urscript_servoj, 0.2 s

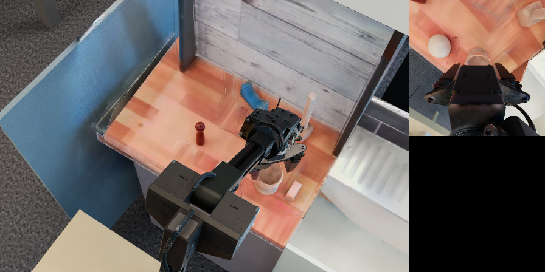R joints 3 19 21 1 49 -45, 319 15 79, 1 1 -100, 73 -68 0, 51. Camera -17 -84 897, 36 24 -90, 56 -83 0
servoj([0.0443, 0.3305, 0.3711, 0.0258, 0.8613, -0.7918])
rq_move(11)

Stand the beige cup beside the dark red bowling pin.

servoj([0.0372, 0.3499, 0.3830, 0.0263, 0.8317, -0.7837])
